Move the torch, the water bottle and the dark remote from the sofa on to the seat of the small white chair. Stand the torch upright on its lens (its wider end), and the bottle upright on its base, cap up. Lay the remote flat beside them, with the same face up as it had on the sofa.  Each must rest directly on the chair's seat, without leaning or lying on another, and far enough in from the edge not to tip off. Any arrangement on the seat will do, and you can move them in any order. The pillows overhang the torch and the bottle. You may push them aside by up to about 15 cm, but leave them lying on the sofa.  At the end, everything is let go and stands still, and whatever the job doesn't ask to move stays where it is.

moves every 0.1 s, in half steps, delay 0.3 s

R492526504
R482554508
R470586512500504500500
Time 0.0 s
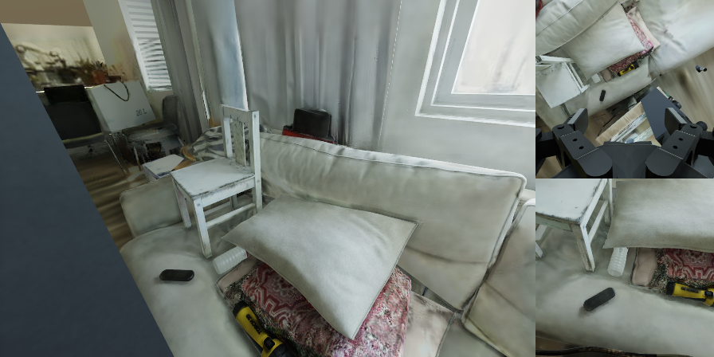C527 R493387346500600499520499402085

R466598512
R458620514500506500500
R454634516
R450644518500504502500
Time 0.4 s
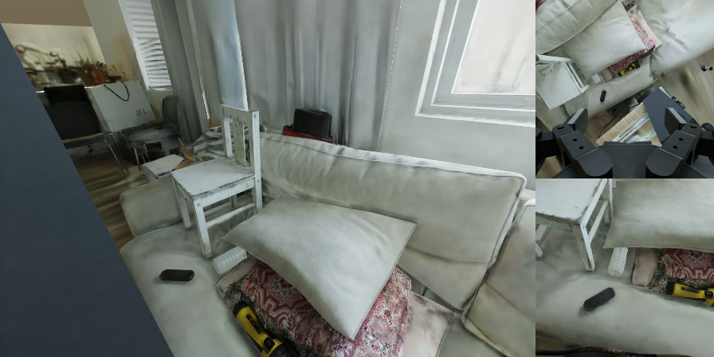C527 R490400347500600499518499402085

R452644518500504502500
R450644516500506502494
R450644516498506502494
R448644515498504502494
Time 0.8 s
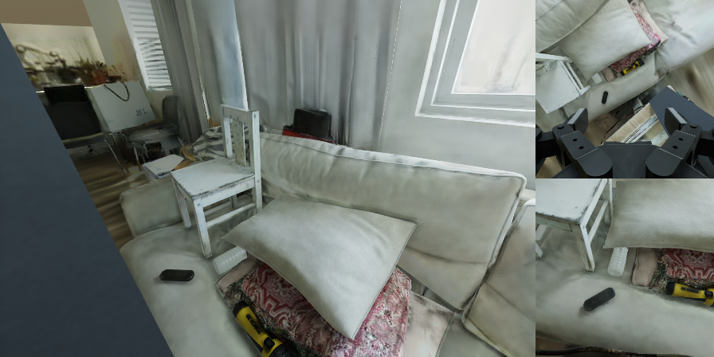C527 R482424351500600499516499401085

R448646515498504502500
R448644513500504500500
R448644513500506500500
R448644513
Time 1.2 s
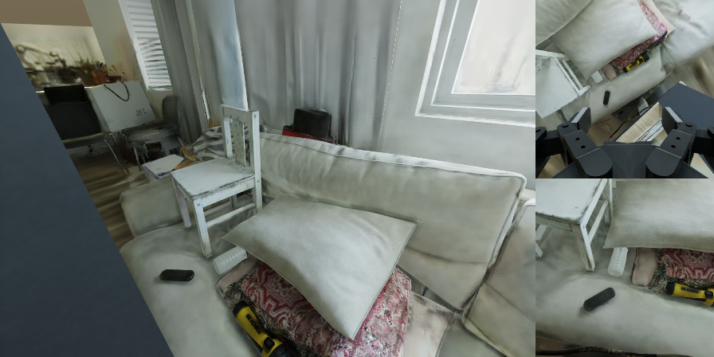C527 R474450354500600499513499401078

R448644513498504502500
R448642513498504502500
R446642511498506502500
R446642511498506502495
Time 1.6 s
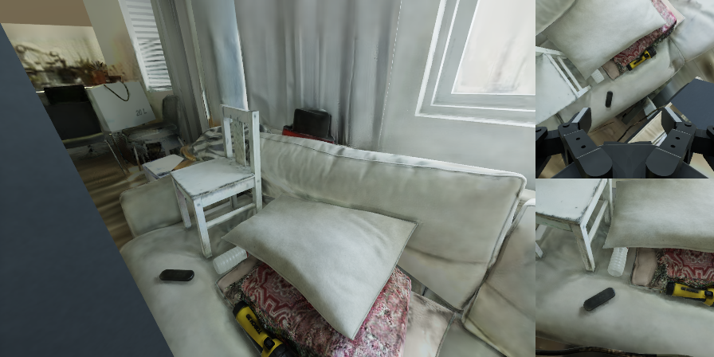C527 R465476358501600500510500400078

R448642511498504502495
R450642514500504502494
R450642514500504500500
R450642514500506500500
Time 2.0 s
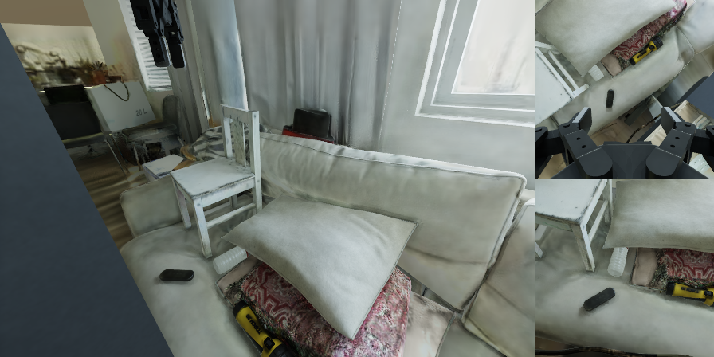C527 R457501361500600499506499400073

R450642514
R450642514498504502500
R448642513498504502500
R450640514498506500500
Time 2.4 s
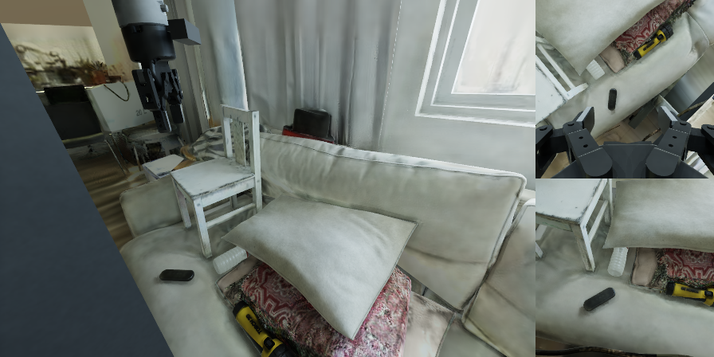C527 R448527365500600500503500400071

R450640512
R450640512500504500495
R450640510500504502495
R450642510500506502494
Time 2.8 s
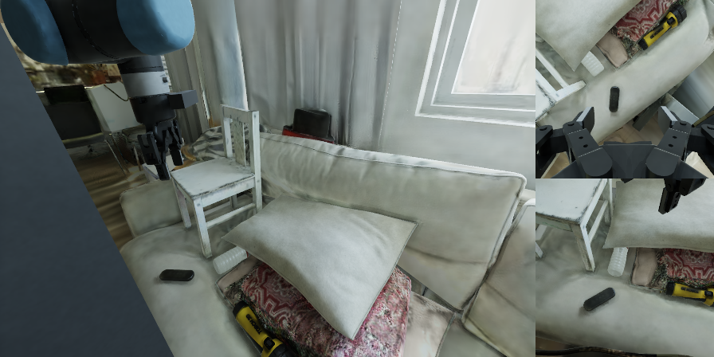C527 R440553368500600500500500400071

R450642510
R450642510498506500500
R450640510
R450642510498506500500
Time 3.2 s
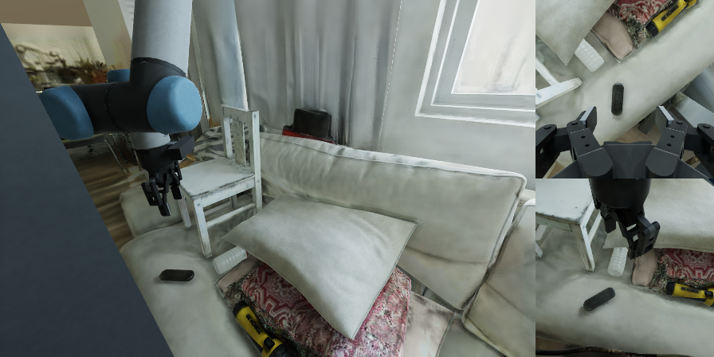C527 R431578372500600501497501400064

R450642510
R454638508498506500500
R456630506
R464604502
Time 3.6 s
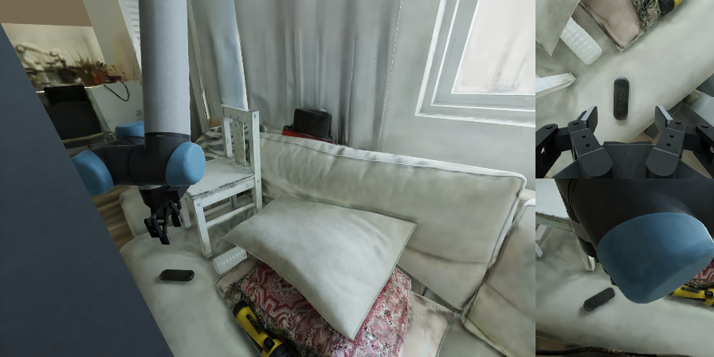C527 R423604375500600501494501400064

R472580498498502500500
R478562498498502500495
R480560498498502500495
R486538494
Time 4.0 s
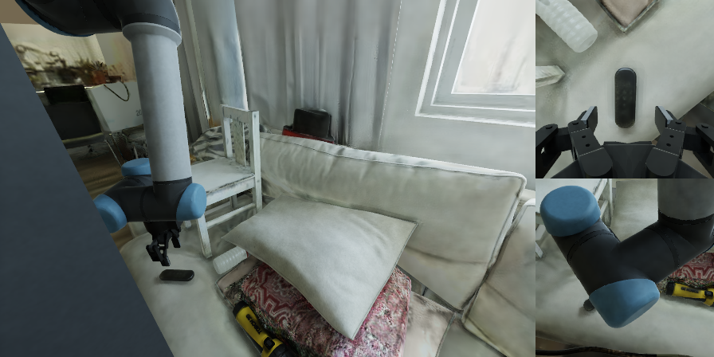C527 R416624378500600501492501400064

R494518490
R498502490
R498502490
R500502494
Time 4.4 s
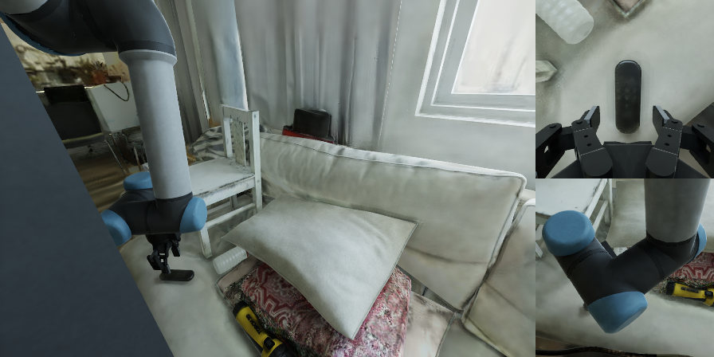C527 R414631379500600501491501400059

R500502496
hold
hold
hold
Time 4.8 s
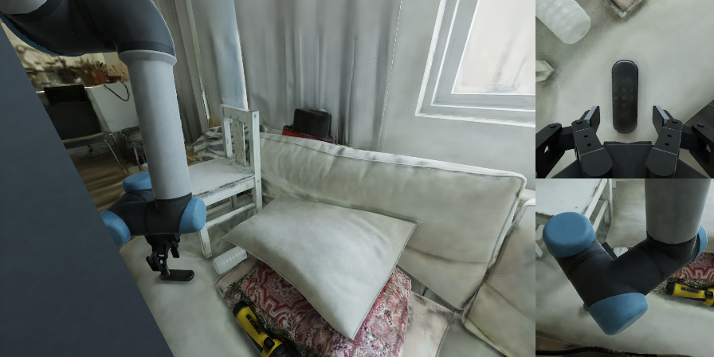C527 R414631378500600500491500400059

hold
R502514500
R504530502
R506546502
R506552502
R504544502
R504534502
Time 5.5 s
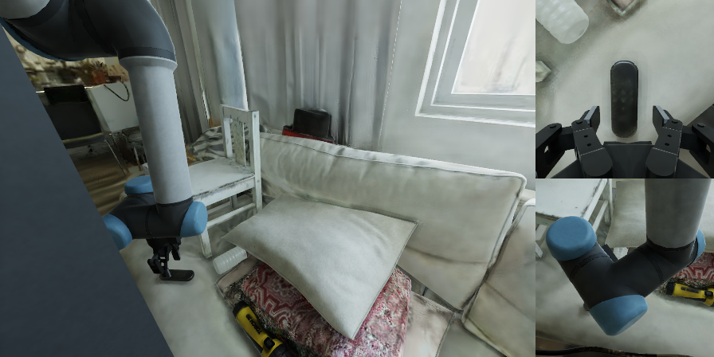C527 R414635378500600500492500400059

R502516502
R502508502
R502498502500500500460
R502496504500500500460
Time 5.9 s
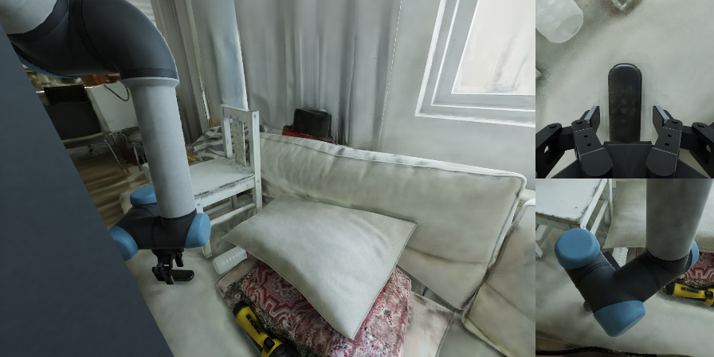C527 R414642378500600500492500400059

R502496504500500500460
R502494508502500500460
R502492508502500500465
R502492508502500500465
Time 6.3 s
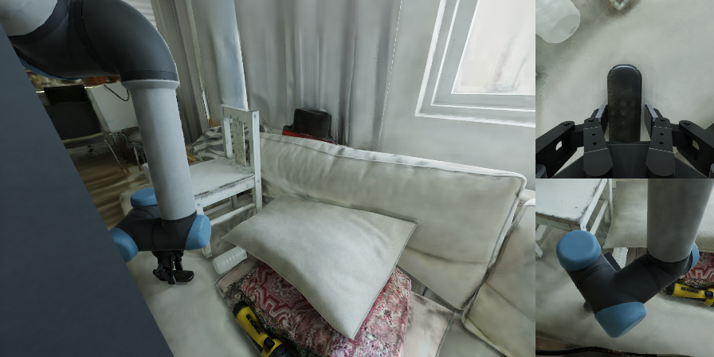C527 R414642377500600499492499400035

R502494510500500500465
R502494512
R502494512
R502494512
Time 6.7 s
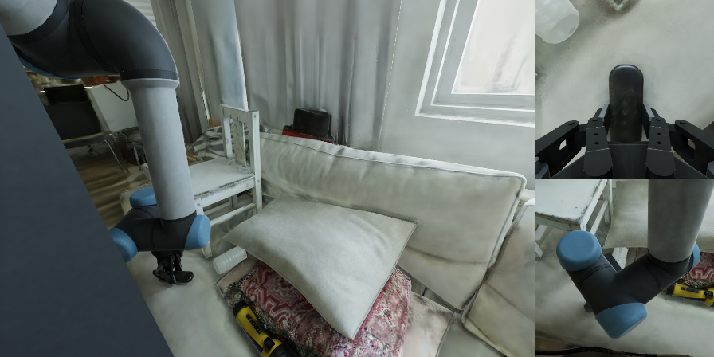C527 R414642376500600499492499400035

R500496508
R500498504
hold
hold
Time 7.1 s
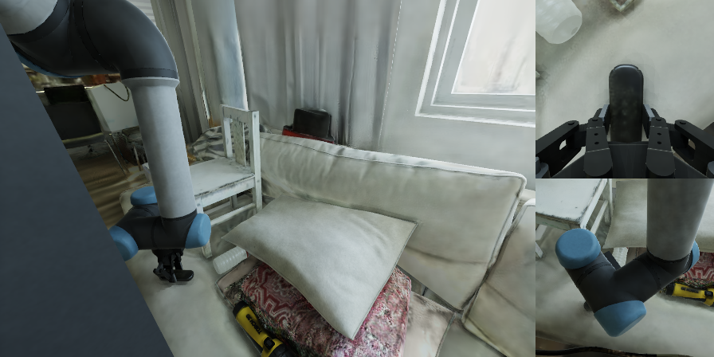C527 R414641377500600499492499400035

hold
R500480500
R500462500
R498422504500504500490
R496396508502508500490
R492370516500518502490
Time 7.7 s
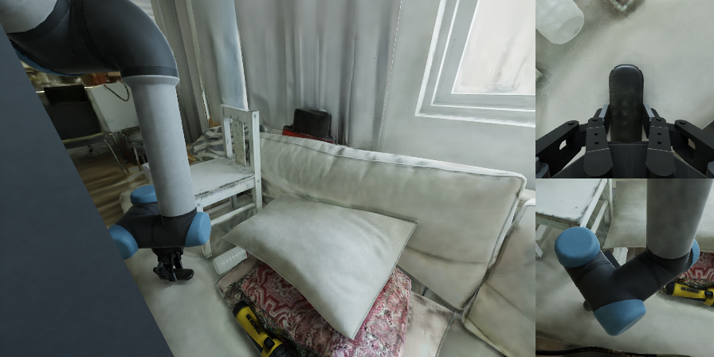C527 R415638378500600499492499400035

R490364524500526502490
R486360530500532502490
R486360530502532502490
R484364534500532502490
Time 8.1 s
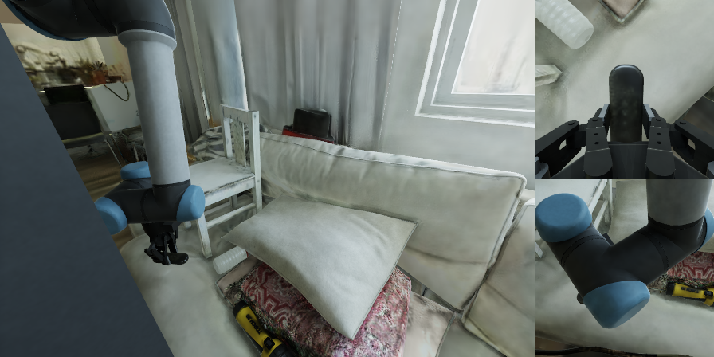C527 R414617380499600499482499402035

R486366540500534502490
R487374560500534502490
R489382574500536502490
R493404598500534502490
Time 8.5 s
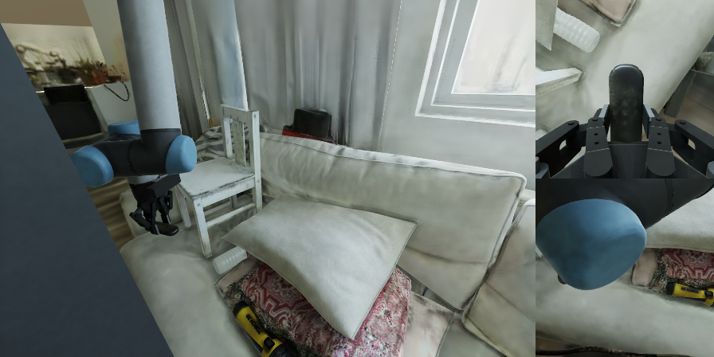C527 R411592386498600499462499408035

R495420612500534502490
R501450628500530502490
R503466636500528502490
R509488642500524502490
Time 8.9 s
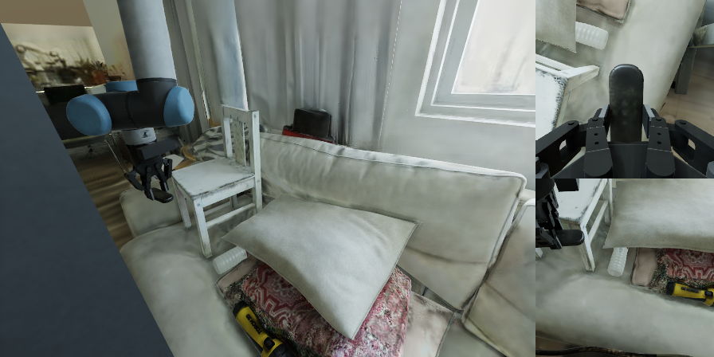C527 R410574402497600500443499418035

R509496642500522502490
R511504642500520502490
R511508638500520502490
R511526622500518500490
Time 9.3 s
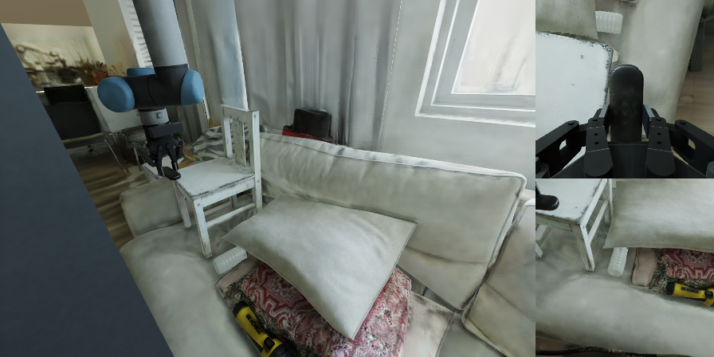C527 R412569428496600500430498428035

R509542606500516500490
R505564566498510500490
R502574538498506502490
R500568508
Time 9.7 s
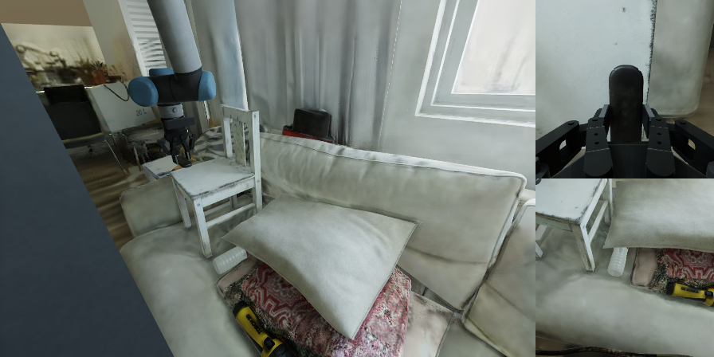C527 R413572452496600502423498436035

R500554500
R500530492
R500518492
R500508492
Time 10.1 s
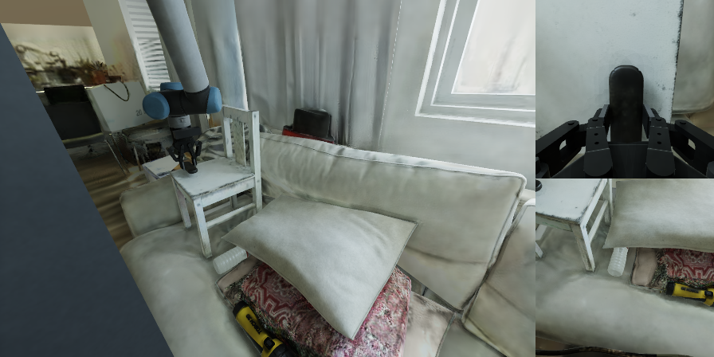C527 R414582457495600501421497438035

R500508494
R500508494
R500506496
hold
hold
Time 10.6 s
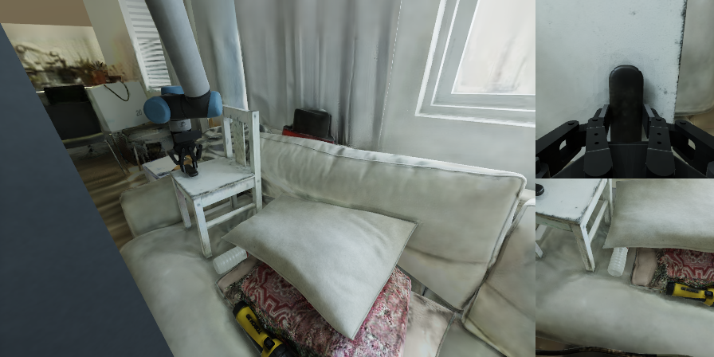C527 R414584456495600501421497438035

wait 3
R500502500
R500504500
R500506500
R500506500
R500504500
R500504500
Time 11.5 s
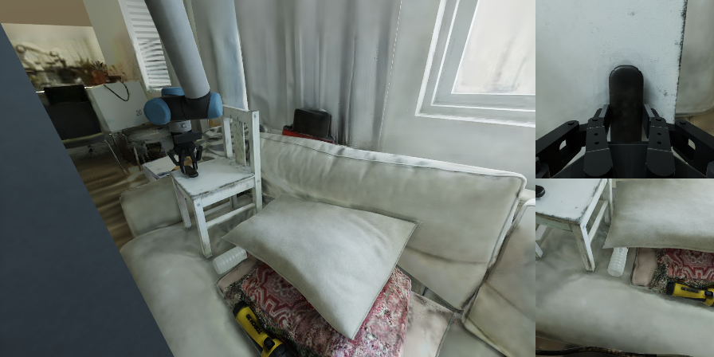C527 R414585456495600501421497439035

R500504500
R500504500
R500500500
hold
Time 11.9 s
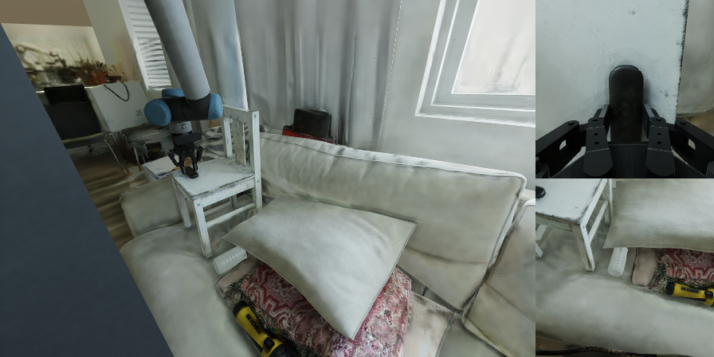C527 R414586456495600501421497439035

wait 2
R500500500500500500524
R500500500500500500524
R500500500500500500524
R500500500500500500517
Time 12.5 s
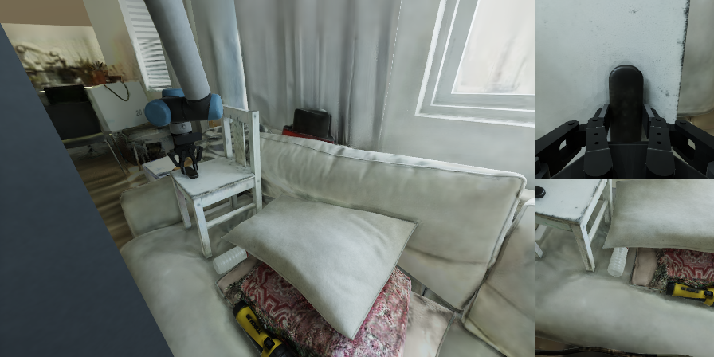C527 R414586457495600501421497439035

R500500500500500500505
hold
hold
R502478496
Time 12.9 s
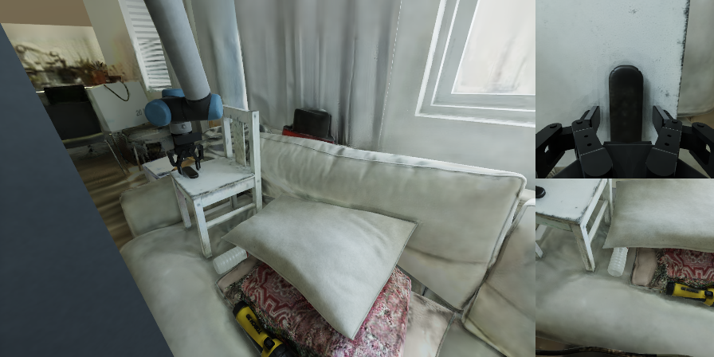C527 R414586457495600501421497439059

R504458492
R516432462498500498500
R525422438496498496500
R539440400490498494500
R543468384488496492500
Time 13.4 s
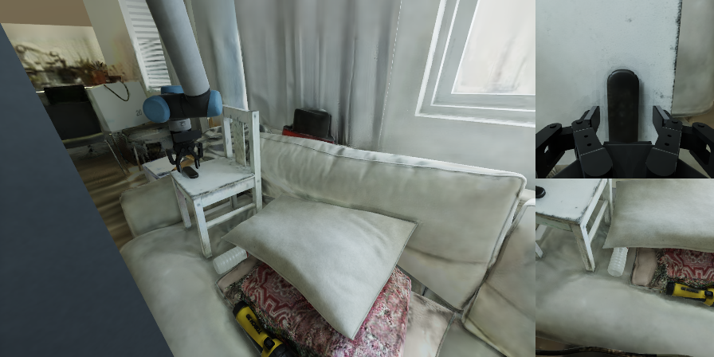C527 R414581453495600500421496439059

R549492368486498492500
R547492368486496492500
R549496372486498492500
R551500372486496490500
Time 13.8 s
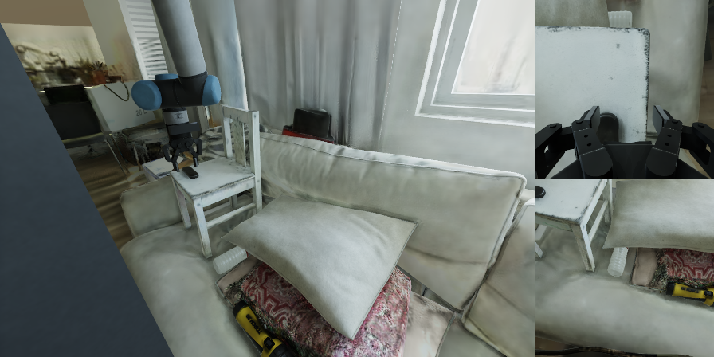C527 R422574431500600491422495438059

R555514375486496490500
R555522377486496490500
R557536379486496492500
R559544379486498492500
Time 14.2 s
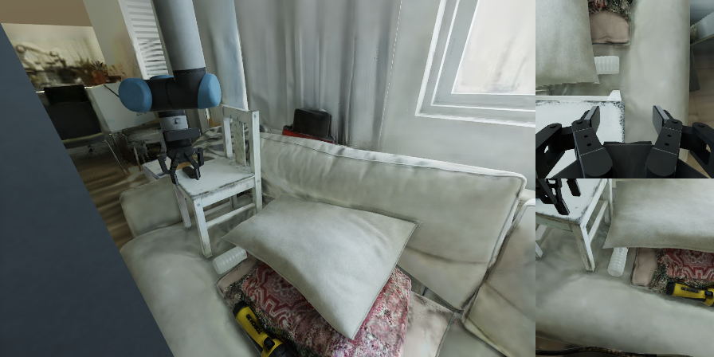C527 R431576406506598481422492437059

R561558381484496492500
R561564383484498490500
R561576389484496492500
R561582395486498492500
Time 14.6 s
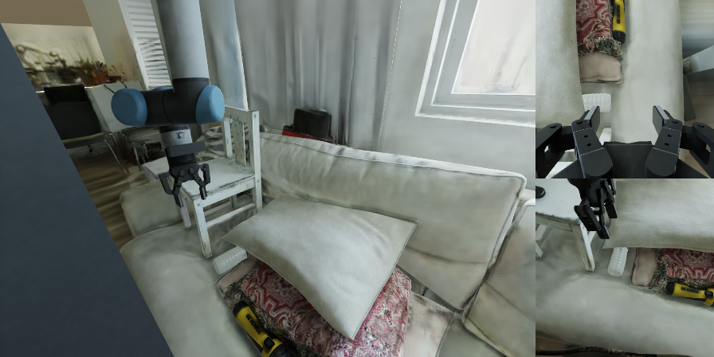C527 R441583384511595472423491437059

R563588399486496492500
R563588401486496492500
R563590401486496492500
R563590401486498492500
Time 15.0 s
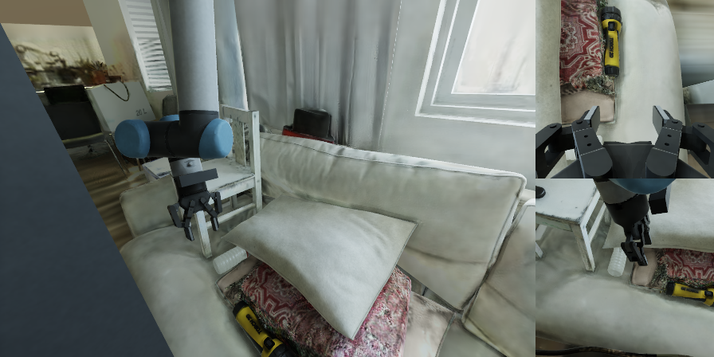C527 R452598364516592463423488437059

R557592409490498494500
R553594417492498496500
R539588434496498498500
R531578448
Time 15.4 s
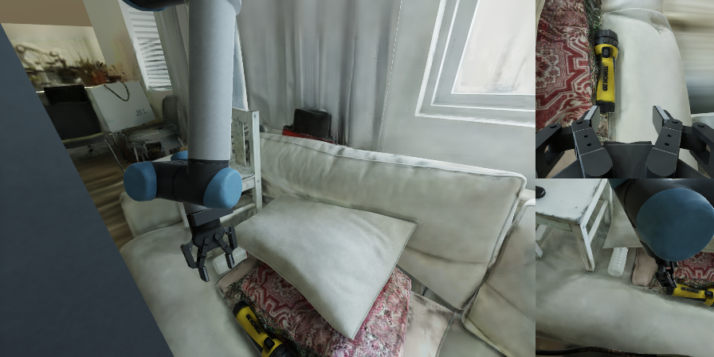C527 R463614345521587456424487437059

R518556468
R514542478
R508518492
R506508498
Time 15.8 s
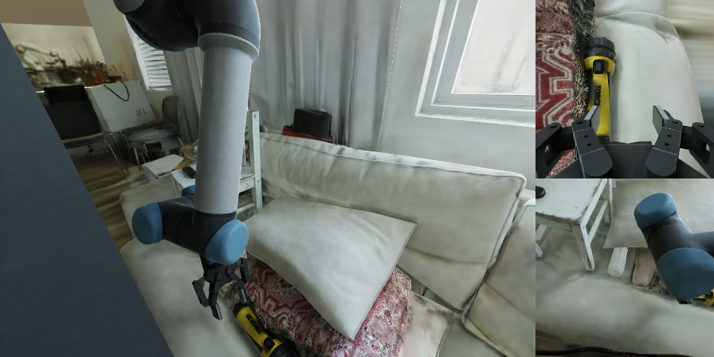C527 R469629335522586454424486437059

R502500504
R504500504
R502498504
R504498504
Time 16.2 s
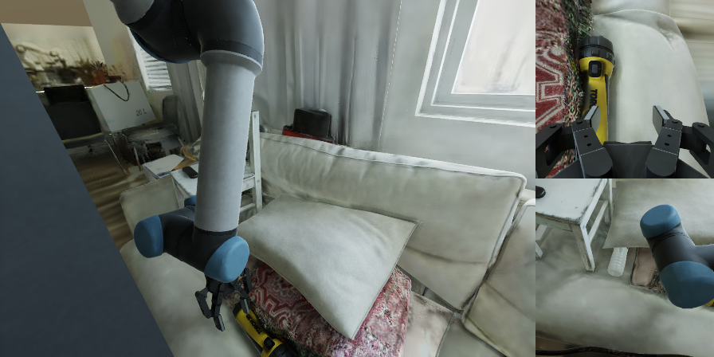C527 R470631333522586454424486436059

hold
R502500504
R502500504
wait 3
R508516494498500498500
R514534484
R528550482500498498500
R534550484502498498500
R538534504504498496500
R536516514504500494500
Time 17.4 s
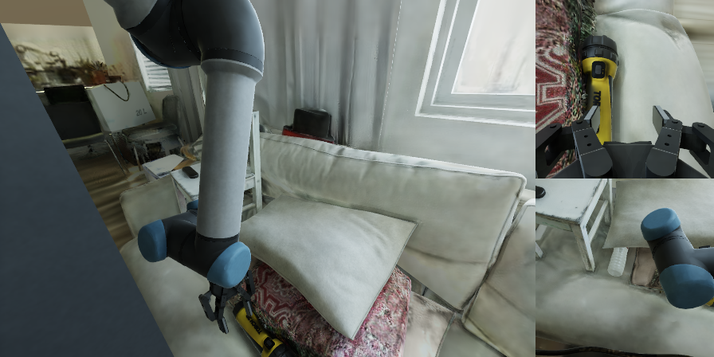C527 R473636332524586454424487436059

R534502526506500492500
R536502526506500492500
R536502528506500492500
R538502528506500492500
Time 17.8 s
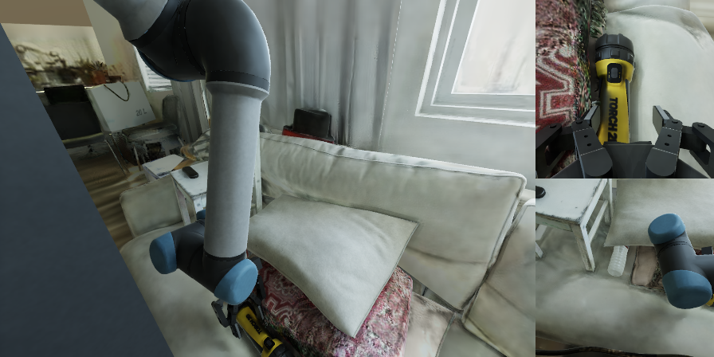C527 R480640335527586457424491435059

R526502518506500492500
R514504508506500494500
R488508484
R472510466
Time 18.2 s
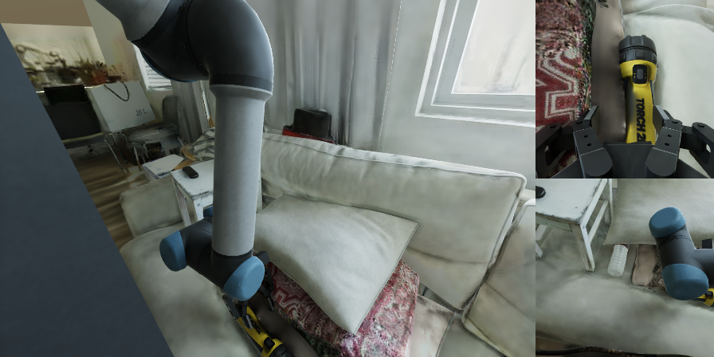C527 R486640340531586460424497435059

R474522460
R490532466
R502536476
R504530480
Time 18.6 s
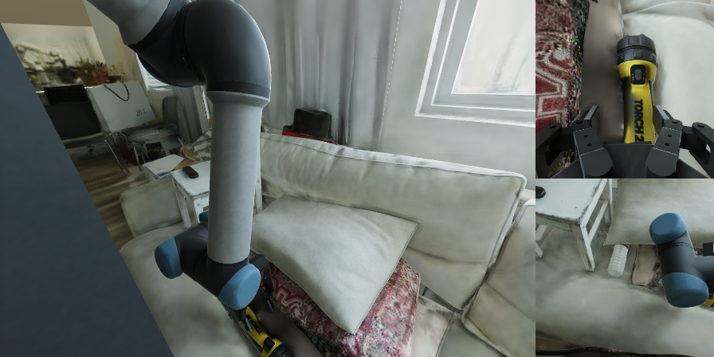C527 R483642336532587462424500435059

R504524484
R502522484
R500520484
R500518484
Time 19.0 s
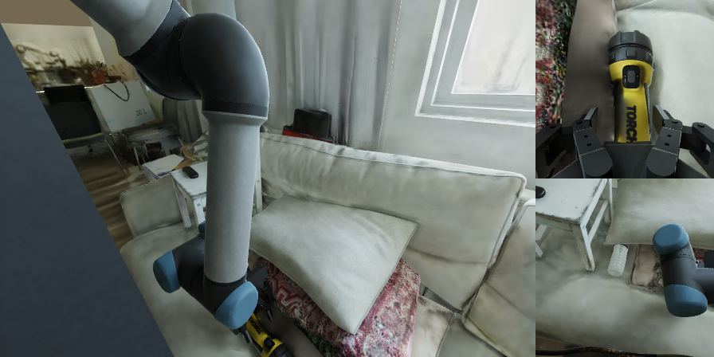C527 R485647334533587462424500435059

R498512488500500500460
R498504492500500500460
R496500496500500500460
R496500496498500500460
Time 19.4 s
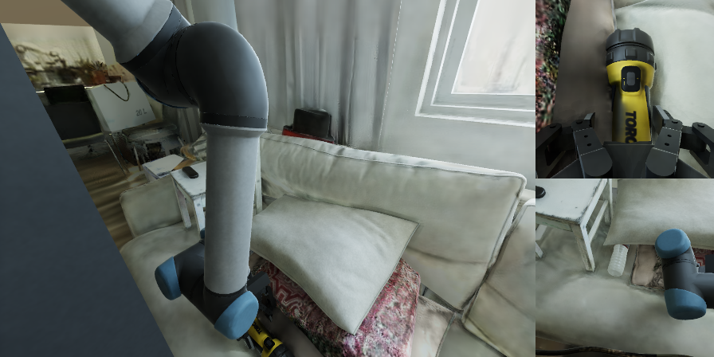C527 R485650332533587462424500435057

R498500498498500500460
R498498498500500500460
hold
hold
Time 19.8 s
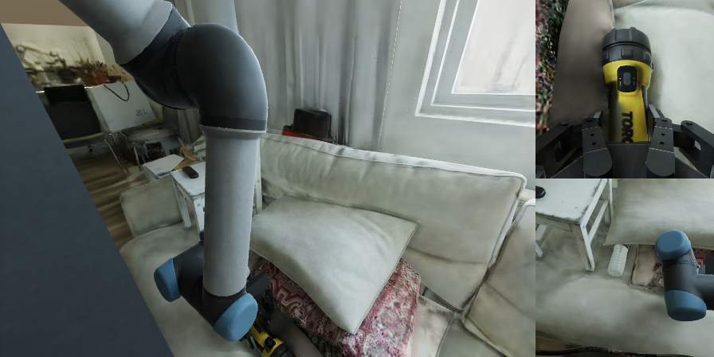C527 R485650332533586462424500435044

hold
hold
hold
hold
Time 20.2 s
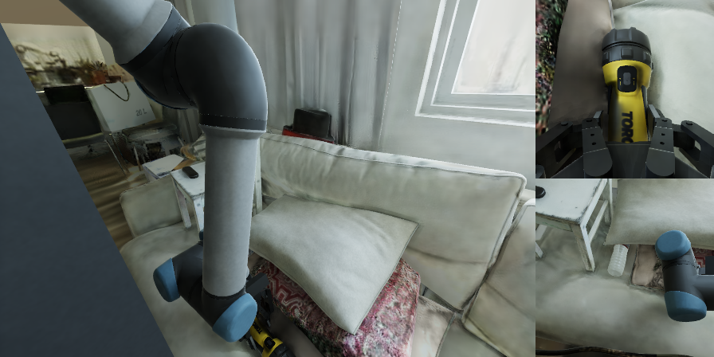C527 R485650332533587462424500435044

R498478502
R496458504
R490414512502502502490
R486388520504502502490
R482364538514506506490
R483364552524508508490
R481364562532512510490
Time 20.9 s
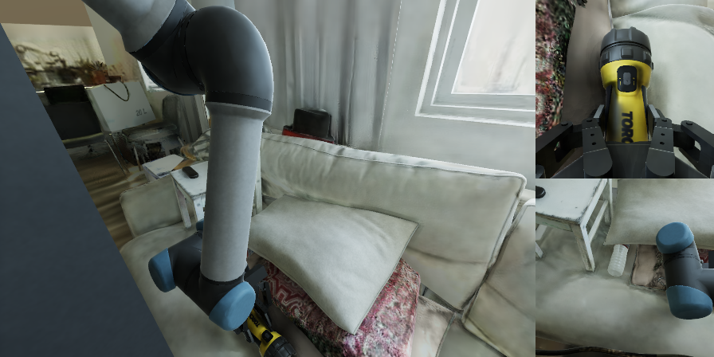C527 R483637333532587462424500436044

R481366566534514510490
R479366566534516512490
R481366566534514514490
R481366570536514514490
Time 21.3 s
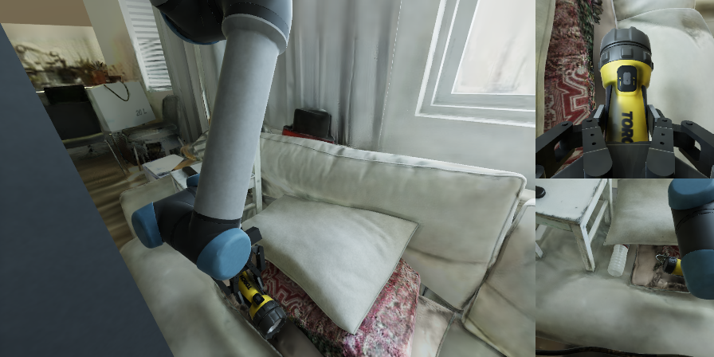C527 R480612343525594476419506441044

R479370574536514512490
R475376584538516512490
R473382592540518514490
R467394606542518516490
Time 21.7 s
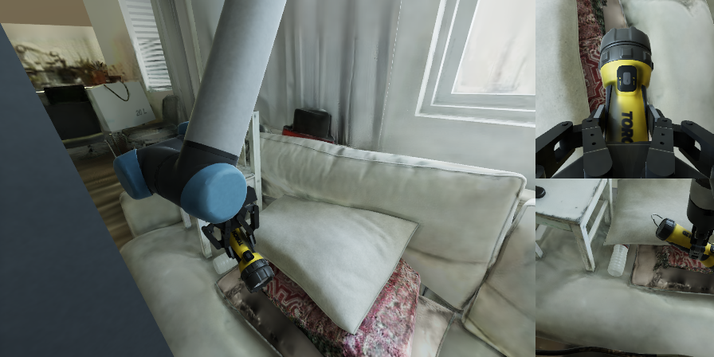C527 R476588356515599496414511451044

R465402614542518516490
R461418626544516514490
R459428632544518514490
R453448640544516516490
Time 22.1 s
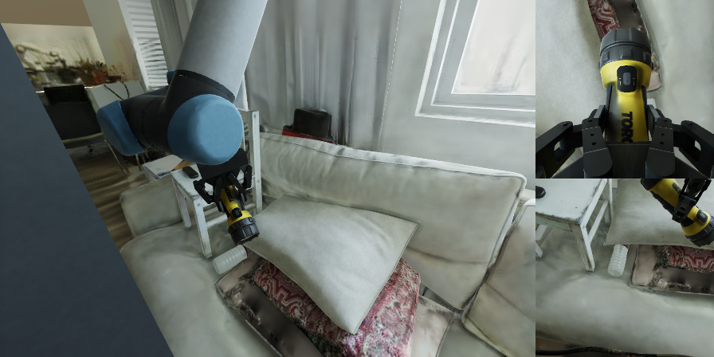C527 R471568374506598520408513464044

R453458644544518516490
R451474646542516516490
R451484646540516514490
R449494644540514514490
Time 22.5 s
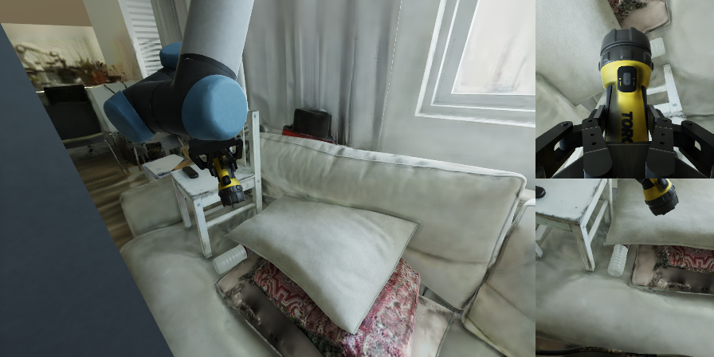C527 R463557398501589546403512478044

R447498643540516514490
R447498641540516516490
R447500641538516516490
R449504636538514514490
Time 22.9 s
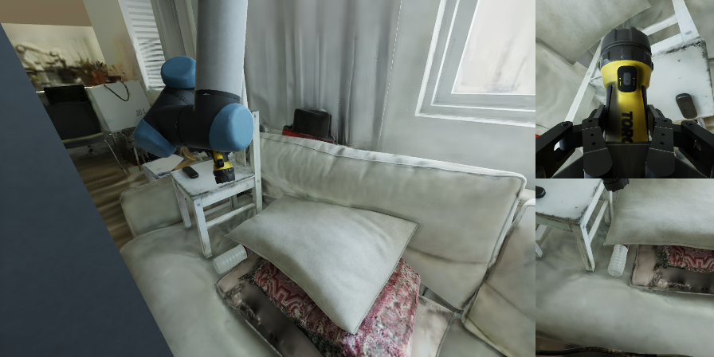C527 R455555425500574567401508491044

R451510630536514514490
R463536592526510510490
R473560560518506508490
R486566522506502504490
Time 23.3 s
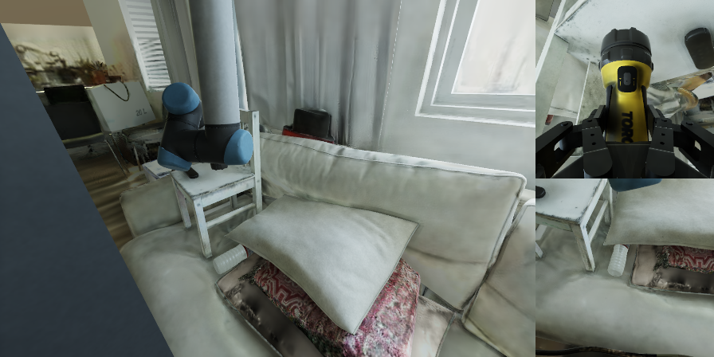C527 R447555451501556583400499502044

R490552508
R494528496
R494516496
R496506496
